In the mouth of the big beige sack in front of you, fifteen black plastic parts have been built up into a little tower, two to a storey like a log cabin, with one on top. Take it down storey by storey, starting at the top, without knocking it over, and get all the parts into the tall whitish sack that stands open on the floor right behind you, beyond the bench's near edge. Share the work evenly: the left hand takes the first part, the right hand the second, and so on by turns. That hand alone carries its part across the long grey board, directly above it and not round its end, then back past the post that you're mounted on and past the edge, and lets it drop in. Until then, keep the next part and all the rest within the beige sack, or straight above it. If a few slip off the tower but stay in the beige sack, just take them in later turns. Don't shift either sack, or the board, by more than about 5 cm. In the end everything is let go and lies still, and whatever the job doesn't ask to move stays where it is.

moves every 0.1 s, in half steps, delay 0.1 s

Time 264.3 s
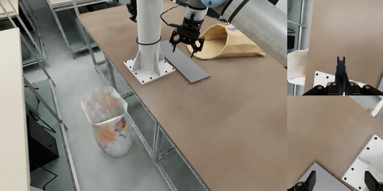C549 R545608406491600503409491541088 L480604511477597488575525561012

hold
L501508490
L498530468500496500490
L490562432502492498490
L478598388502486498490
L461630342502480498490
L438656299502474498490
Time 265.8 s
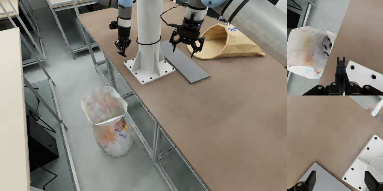C549 R545608406491600503409491541088 L459641458482597485559523577011

L336562300496472500490
L367544342496478500490
L355536341496476501490
L357524353494478501490
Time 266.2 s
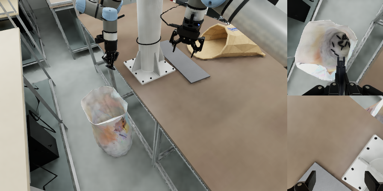C549 R545608406491600503409491541088 L442649436485597482551523583011

L364516366494478501490
L389510391496482501490
L423504426496488500490
L453502456498494500490
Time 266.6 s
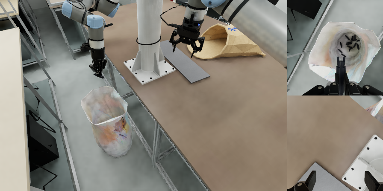C549 R545608406491600503409491541088 L426652420486597479544525586011

L475500475
L488500486
L495500491
L497498496
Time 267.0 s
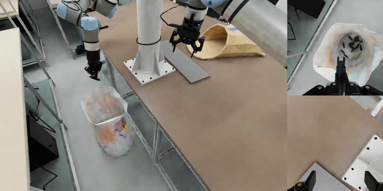C549 R545608406491600503409491541088 L422652417486597478542526587012

hold
hold
hold
hold
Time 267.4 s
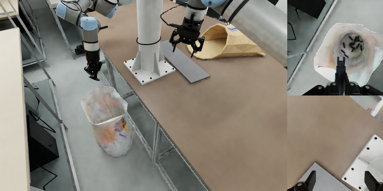C549 R545608406491600503409491541088 L421652416486597478542526587012

hold
L502500500500500500540
L502500500500500500540
L502500500500500500540
L502500500500500500540
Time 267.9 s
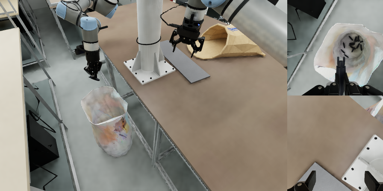C549 R545608406491600503409491541088 L421652416486597478542526587016

L502500500500500500540
L502500500500500500540
L502500500500500500538
L502500500500500500536
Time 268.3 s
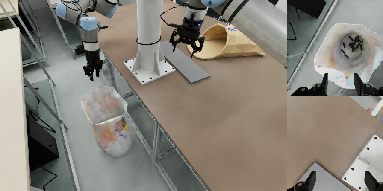C549 R545608406491600503409491541088 L421652416486597478542526587055

L500500500500500500528
L500500500500500500515
hold
hold
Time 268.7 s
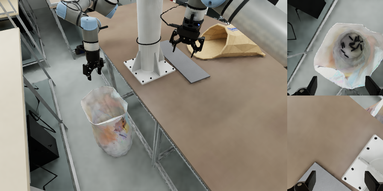C549 R545608406491600503409491541088 L422652416486597478542526587087

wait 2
L509500507
L532500530502504500500
L570496565502510500500
L611490611504516499500
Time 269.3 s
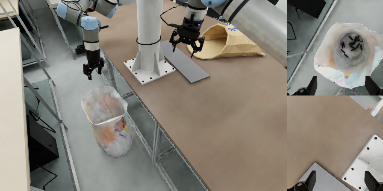C549 R545608406491600503409491541088 L423652417486597478542526587087

L652478656506524499500
L683460698506530499500
L647464665506524501500
L657444693504528500500
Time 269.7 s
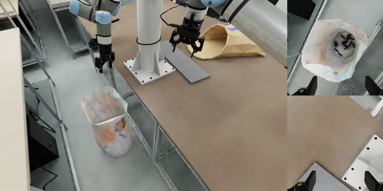C549 R545608406491600503409491541088 L439649433485597481550524583087

L660420718504530500500
L627430677502524500500
L631406706502526502500
L625382725502528502500
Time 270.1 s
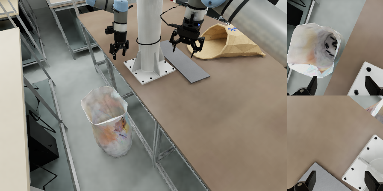C549 R545608406491600503409491541088 L458642456483597484559523577087

L596402681502522502500
L592378699500524502500
L582364702500526502500
L561390661500520502500
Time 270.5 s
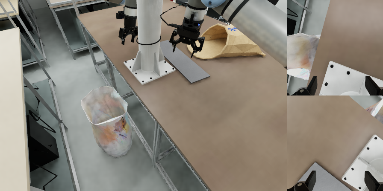C549 R545608406491600503409491541088 L471629480481597487566523571087

L550380661498520502500
L538380650498518502500
L529386637498518502500
L521406609498514502500
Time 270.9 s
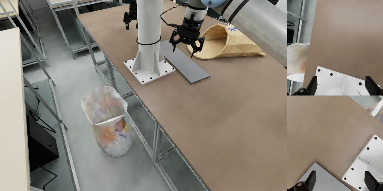C549 R545608406491600503409491541088 L478615500479597488572524565087

L513434576498510502500
L506460545
L503480525
L500490512
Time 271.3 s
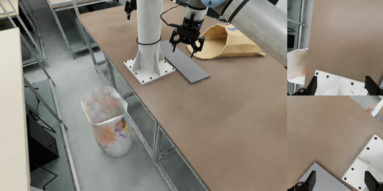C549 R545608406491600503409491541088 L480605510478597488575525561087

L499496506
L500498504
hold
hold
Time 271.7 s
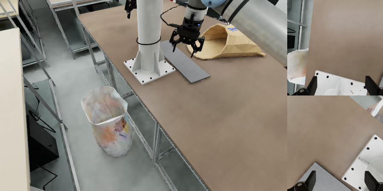C549 R545608406491600503409491541088 L480604511477597488575525561087

hold
hold
hold
hold
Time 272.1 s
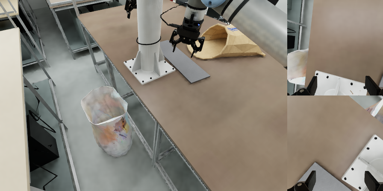C549 R545608406491600503409491541088 L480604511477597488575525561087

hold
hold
hold
hold
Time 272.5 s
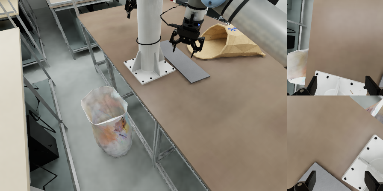C549 R545608406491600503409491541088 L480604511477597488575525561087

hold
hold
hold
hold
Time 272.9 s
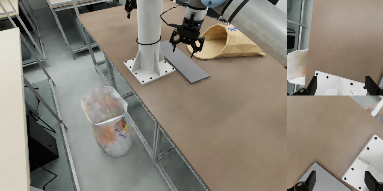C549 R545608406491600503409491541088 L480604511477597488575525561087

done
